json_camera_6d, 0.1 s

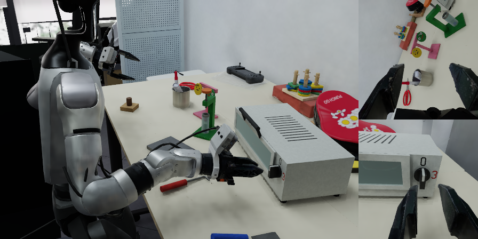R 173 109 749, 98 8 20, 16 35 -92, 26. L -149 -166 1091, 94 32 15, -30 95 -11, 59. Camera 510, 0 -91 -42
{"right": {"position": [0.173, 0.109, 0.749], "rotation": [0.143, -0.935, -0.325, 0.163, 0.346, -0.924], "gripper": 0.026}, "left": {"position": [-0.149, -0.166, 1.091], "rotation": [0.178, -0.061, -0.982, -0.300, 0.947, -0.114], "gripper": 0.059}}

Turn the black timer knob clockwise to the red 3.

{"right": {"position": [0.167, 0.117, 0.754], "rotation": [0.170, -0.907, -0.384, 0.174, 0.411, -0.895], "gripper": 0.025}, "left": {"position": [-0.150, -0.166, 1.091], "rotation": [0.178, -0.060, -0.982, -0.300, 0.947, -0.112], "gripper": 0.060}}
